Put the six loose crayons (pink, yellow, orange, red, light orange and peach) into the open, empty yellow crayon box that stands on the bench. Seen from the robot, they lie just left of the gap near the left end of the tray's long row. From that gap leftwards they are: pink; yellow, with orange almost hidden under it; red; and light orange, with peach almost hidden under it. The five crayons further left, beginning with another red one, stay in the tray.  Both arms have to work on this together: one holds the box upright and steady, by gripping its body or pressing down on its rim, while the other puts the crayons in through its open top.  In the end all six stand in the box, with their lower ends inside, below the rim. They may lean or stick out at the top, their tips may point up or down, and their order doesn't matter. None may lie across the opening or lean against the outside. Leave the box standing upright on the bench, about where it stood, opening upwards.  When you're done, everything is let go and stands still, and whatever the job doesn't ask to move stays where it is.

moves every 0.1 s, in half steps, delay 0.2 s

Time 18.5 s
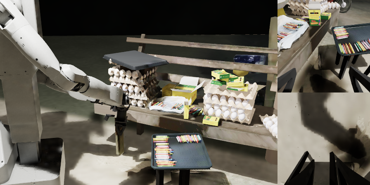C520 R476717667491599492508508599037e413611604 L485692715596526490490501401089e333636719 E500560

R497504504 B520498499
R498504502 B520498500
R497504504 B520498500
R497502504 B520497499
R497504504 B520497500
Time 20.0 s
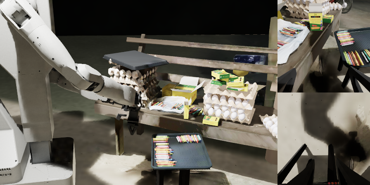C520 R494717669491599492508508599037e431611606 L504692716596526490489501401089e351636721 E500560

B521498500
B520498500
B520498499
B520497499
B520497500
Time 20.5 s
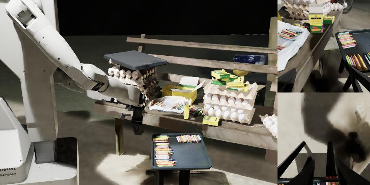C520 R500717670491599493508508599037e437611607 L510692717596526490489501401089e357636722 E500560

B520497500
B520497500
B520498500
B520498499
B520498499
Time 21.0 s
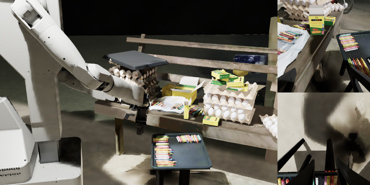C520 R506717670491599493508508599037e443611608 L516692717596526490489501401089e363636722 E500560

B520498500
B520497500
B520497500
B520497499
B520497500
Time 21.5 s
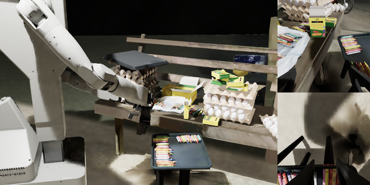C520 R512717671491599493508508599037e449611608 L522692718596526490489501401089e369636723 E500560

B520498500
B520498499
B520498499
B520497500
B520497500
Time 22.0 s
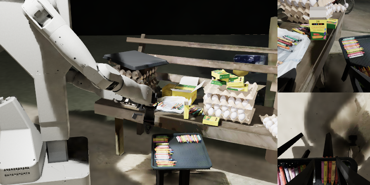C520 R518717672491599493508508599037e455611609 L528692719596526490489501401089e375636723 E500560

B520497500
B520497500
B520498499
B520498499
B520498500
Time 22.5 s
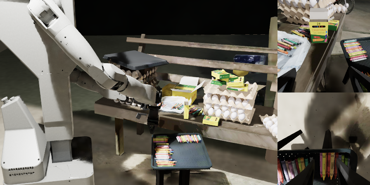C520 R524717672491599493508508599037e461611609 L534692719596526490489501401089e381636724 E500560

B520498500
B520497500
B520497500
B520497499
B521497499
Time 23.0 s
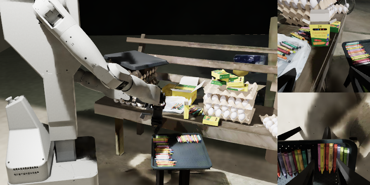C520 R530717673491599493508508599037e467611610 L540692720596526490489501401089e387636725 E500560

B521498500
B520498500
B520498499
B520497499
B520497500
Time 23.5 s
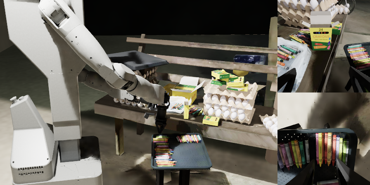C520 R536717673491599493508508599037e473611611 L546692720596526490489501401089e393636725 E500560

B520497500
B520497500
B520498500
B520498500
B520498499
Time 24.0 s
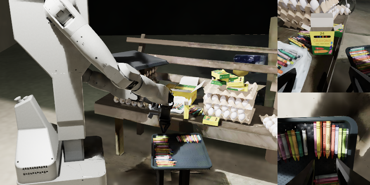C520 R542717674491599493508508599037e478611611 L552692721596526490489501401089e399636726 E500560

B515498499
B510498500
B506498500
hold
hold
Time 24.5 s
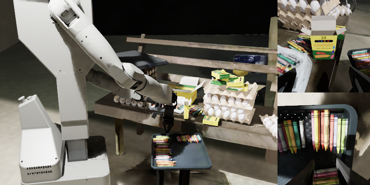C520 R546717674491599493508508599037e483611612 L557692721596526490489501401089e404636726 E500560

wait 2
R499506496 L506504499
R499512492 L513506498
R500514488500502500500 L521508497
R501514484 L529506497
R498514486 L536508494
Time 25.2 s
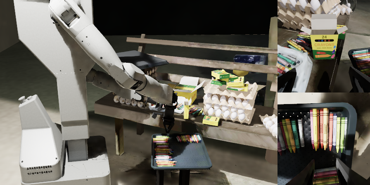C520 R547718674491599493509507599037e483611612 L558694722596527490489501401089e406636727 E500560

R499516484500502502500 L538508490e545496512
R492522486 L540508491e546496514
R485524491 L539508495498502500500
R480524501 L535510510
R479524503 L531508507
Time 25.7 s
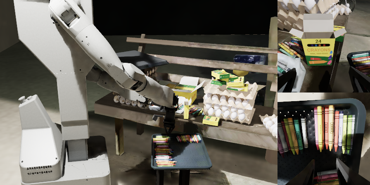C520 R547721671491599494510507599037e483611612 L566696718596527488488500401089e415635727 E500560

R483520505 L527506498
R487516502 L525504494
R492512499e505498497 L521504495500502498500e525496508
R494508497e507496495 L517502497e520496512
R501502496 L510502500
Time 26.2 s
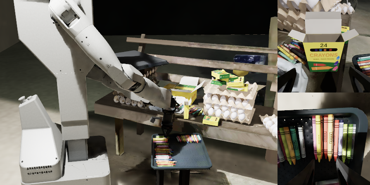C520 R543725672490599494509507599037e481612613 L572698719596526489488500401089e422633727 E500560

R511496498 L505502509
R511498498 L500504510
R507500497 L499504508
R505500497 L501502508
R505500495 L501502506
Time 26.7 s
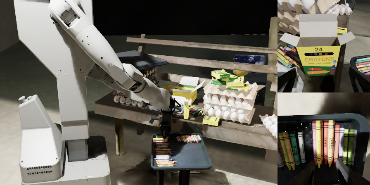C520 R542726672490599493509508599037e482612613 L573697717596526487487501401089e424633728 E500560

R505500495 L499504506
R505500497 L499504506
R505500497 L501502506
R505500497 L501502506
R505500497 L499504506
R503500496 L501504506
R505500497 L499504506
L499502506
L501502506
L501502506
L501502506
L501502506
L501502506
L501502506
L501502506
L501502506
L499502506
L499502504
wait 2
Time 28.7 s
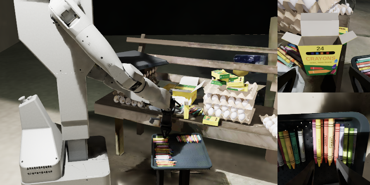C520 R542725672490599493509507599037e482612613 L573698718596526488487501401089e425632728 E500560

hold
R500506498 L504502499
R501510496 L507502497
R503514494 L513502496
R501514494 L517502495
R500512500 L522502492
R497514506 L524500490
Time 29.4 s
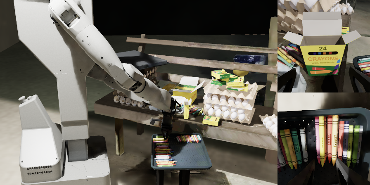C520 R544727669490599493511508599037e482612613 L574699719596526488487501401089e427632729 E500560

R497514508 L526500488e530492503
R497514508 L526500490e532492505
R495512505 L518500491
R493510503 L516500501
R493510503 L514504498
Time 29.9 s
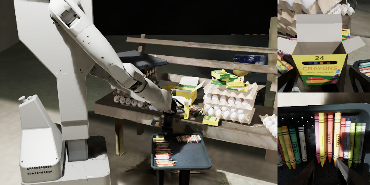C520 R545728670490599493510508599037e482612615 L580698717596526488488500401089e433630728 E500560

R493510503 L513506496
R493510503 L515502494
R493510503 L518498491
R491510503 L512500492498502500495
R493510503e505498497 L506500491498502500495e507500509
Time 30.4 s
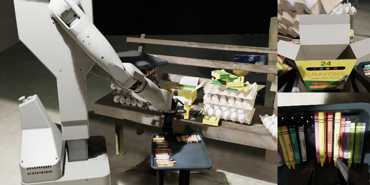C520 R545728670490599493509508599037e483612616 L582699719596526489488501401089e436629729 E500560

R493510503e505498497 L501502494500500500492e502502511
R496508501 L501504494502502500492
R492510501 L501504504502500500492
R492510501 L499504504500500500492
R492510501 L500504500500500500492
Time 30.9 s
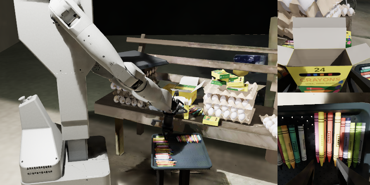C520 R545728670490599493509508599037e483611616 L583699717596526488487500401075e438628729 E500560

R492510501 L500506500500500500492
R491510503 L500508500500500500492
R492510501 L500506500500500502495
R492510501 L500506500502500502495
R492510501 L498508498502500502506
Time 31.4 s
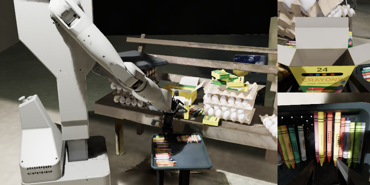C520 R545728670491599493509508599037e483611616 L583699717596525488487500401071e438628729 E500560

R492508501 L498506498
R492508501 L498506498
R492510501 L498506498
R492510501 L498506498
R492508501 L498506498
R492508501 L500506498
R492510501 L500506500
R492510501 L498506500
R492508501 L498506502
R492508501 L498506500
R492510501 L500504500
R492510501 L500504500
R492508501 L500504500
R492508501 L498506500
R492510501 L498506500
R492510501 L500504500
R492508501 L498504502
R492508501 L500504502
R492510501 L500504500
R492510501
R491508503 L498504500
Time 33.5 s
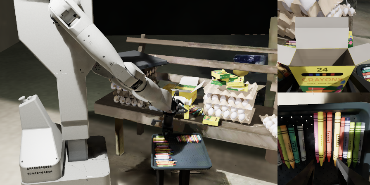C520 R545728670491599493509508599037e483611615 L583699717596526488488500401071e439628729 E500560

R492506501 L498504502
R492502501 L498506502
R492500501
R490498500
R492500499 L498504500
R494502499 L498504500
R494504499 L498504500
R493504503
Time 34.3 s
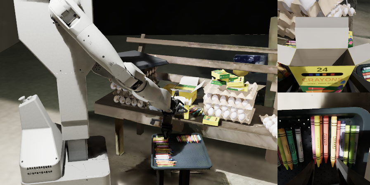C520 R544727672491599494509507599037e483611614 L583699717596526488488500401071e439628729 E500560

R494504501
R494504501
R494504499
R496504499
R496504499
R496504499
R496504499
R496504499
R496504499
R496504499
R496504499
R496504499
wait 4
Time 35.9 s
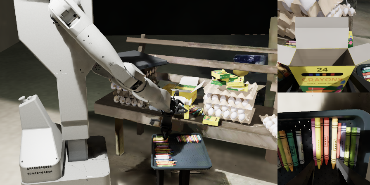C520 R543728672491599493509507599037e483611614 L583699717596526488488500401071e439628729 E500560

R500500498500500500507
R500500500500500500507
R502504500500500500505
R504508503
R504508503
R503508507
R503506509
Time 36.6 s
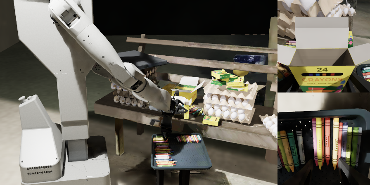C520 R543728671490599493510508599044e483612615 L583699717596526488488500401071e439628729 E500560

R503506509
R501504506
R502502502
hold
hold
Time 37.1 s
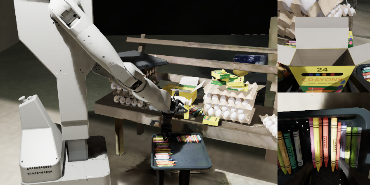C520 R543729672490599494510508599044e483612617 L583699717596526488488500401071e439628729 E500560

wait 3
R500502502500500498460
R500502502500500498460
R500502498500500500470
R502502498500500500486
R502502498500502500486
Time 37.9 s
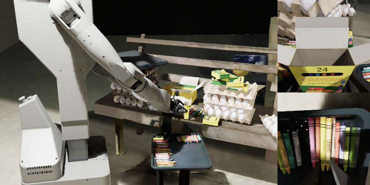C520 R543729672491599494509507599015e483612617 L583699717596526488488500401071e439628729 E500560

R500502498500502500486
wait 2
R509500497
R515500496
R523498496
R527498496
R527482496
R521468497
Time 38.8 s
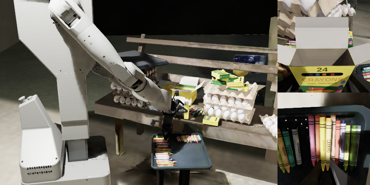C520 R545729672490599494510507599014e484611617 L583699717596526488488500401071e439628729 E500560

R524448502505490495490
R537436496510484490490
R553416487511476482490
R562402484514474478490e538446405
R556408491516466476490e537442411
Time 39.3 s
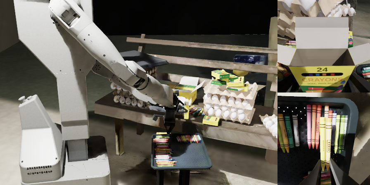C520 R551717675497600499499501600014e487606609 L583699717596526488488500401071e439628729 E500560

R557416502519462473490
R551428511521460473490
R538438515520460475490
R536444514520462475490
R538444515521462473490
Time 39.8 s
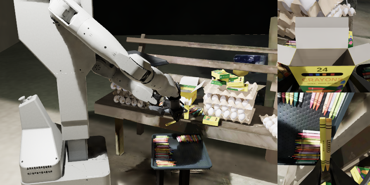C520 R562698678515597519464487592014e493595592 L583699717596526488488500401071e439628729 E500560

R544442514521462471490
R546438514519462471490
R546436516521462473490
R544438518521460473490e501486480
R544438518521462473490e498494486
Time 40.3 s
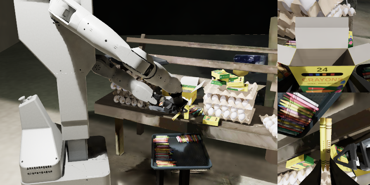C520 R569685684524586545431483570014e496587585 L583699717596526488488500401071e439628729 E500560

R538446517523464473490
R529462523518462477490
R537458533518462475490
R547448571516470476490e522504552
R545442615516476480490e528510584
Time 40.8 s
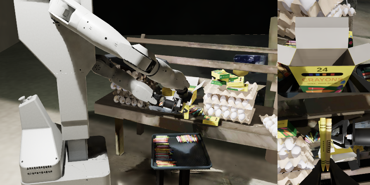C520 R576673689521571567408491538014e499584586 L583699717596526488488500401071e439628729 E500560

R526454632515478486490
R512470624512478490490
R514476596510482489490
R521482570506486491490
R513502543503494494490
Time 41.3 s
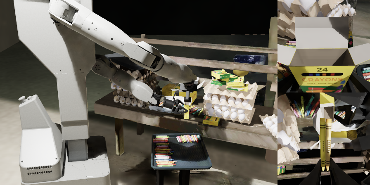C520 R583662715516560579402500520014e504584601 L584699717596526488488500401071e439628729 E500560

R508518524
R496526512
R491530505
R489526504
R491520507
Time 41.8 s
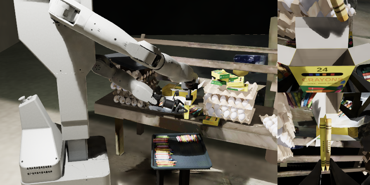C520 R585664721515558580402502517014e505586611 L584699717596526488488500401071e439628729 E500560

R492516509
R495518507
R495516503
R493514503
R496510501
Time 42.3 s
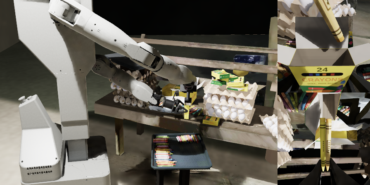C520 R584668722515558580401502517014e504587612 L584699717596526488488500401071e439628729 E500560

R500506502
R500504502
hold
hold
hold
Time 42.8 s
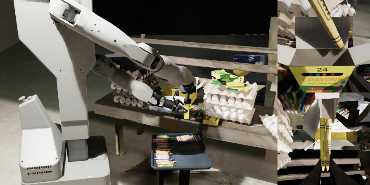C520 R583669722515558580402502517014e503588613 L584699717596526488488500401071e439628729 E500560

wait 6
R498504500
R494504501
R492508501
R492510499
R495512495
R499512496
R501514496
R502518498
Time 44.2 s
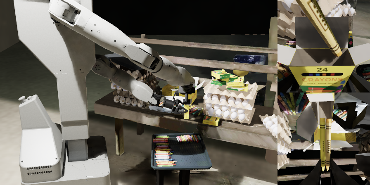C520 R582670722515558580401502517014e503589613 L584699717596526488488500401071e439628729 E500560

R500514498
R498514500
R498514498
R498512502
R498516500
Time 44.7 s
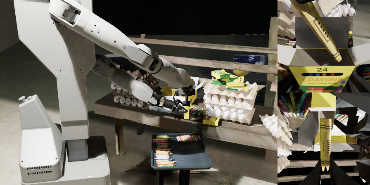C520 R582673722516558580402502518014e502590614 L584699717596526488488500401071e439628729 E500560

R498516500
R500514498
R498516500
R500516500
R498514500
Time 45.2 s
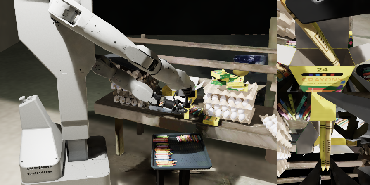C520 R582676722516558580402502518014e501591617 L584699717596526488488500401071e439628729 E500560

R496516499
R498516498
R500514498
R498516500
R498516500
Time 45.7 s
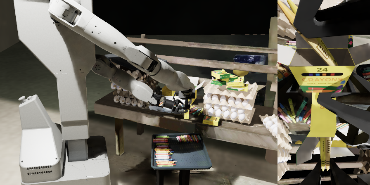C520 R582679721516558580402502518014e501593619 L584699717596526488488500401071e439628729 E500560

R500514500
R498516500
R498516500
R498514500
R498516500
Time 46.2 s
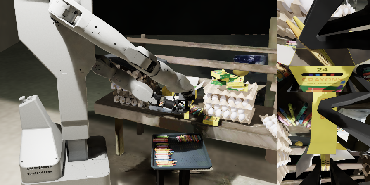C520 R583682721516558580402503518014e500594622 L584699717596526488488500401071e439628729 E500560

R498516500
R500514500
R498516500
R498516500
R498514500
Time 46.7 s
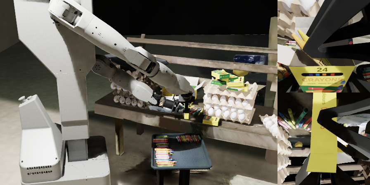C520 R583685721516558580402502518014e499595625 L584699717596526488488500401071e439628729 E500560

R498510500
R498504500
hold
R501502496
R503502496
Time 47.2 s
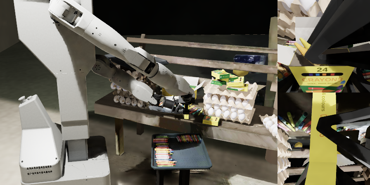C520 R582686721516558580402502518014e498596627 L584699717596526488488500401071e439628729 E500560

R503502496
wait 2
R501502496
R501502496
hold
R502502500500500500514
R502502498500500500510
R500500500500500500508
hold
R500498498
R500496498
R502486490
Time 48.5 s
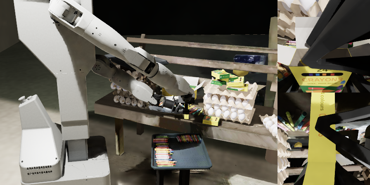C520 R582686722515558580401502517023e498596625 L584699717596526488488500401071e439628729 E500560

R505476481
R505462470
R511450461
R508454451498506502476
R503462444493512505476
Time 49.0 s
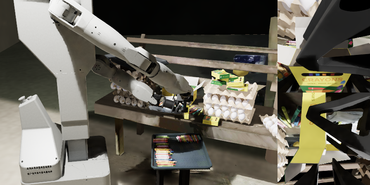C520 R579680720514558580401501516023e500594616 L584699717596526488488500401071e439628729 E500560

R495490446487524514490
R490512450485534520500
R486530453482538523500
R475544453479538527500
R471550455479540529500
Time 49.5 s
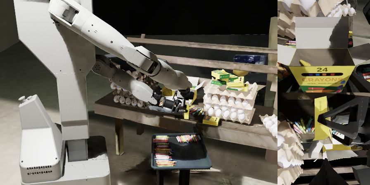C520 R580678707524569568408493539000e500591601 L584699717596526488488500401071e439628729 E500560

R471548455479540527500
R473546455479540527500
R476546449479542527500
R476546451479542527500
R471550455479540527500
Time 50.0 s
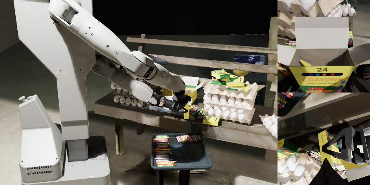C520 R574689696526586544432485571000e495596599 L584699717596526488488500401071e439628729 E500560

R469550458479540527500
R467550466481540527500
R467548468481538527500
R469548464481540527500e496516538
R472548463481540527500e501510541
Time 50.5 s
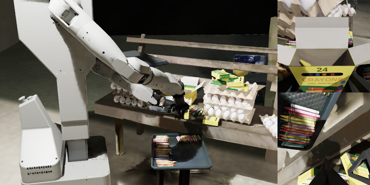C520 R569699683517597517466489594000e490603603 L584699717596526488488500401071e439628729 E500560

R480542460479540527500
R489532468482538523500
R481532479484534522500
R469540481487526518500
R462544483492520513500
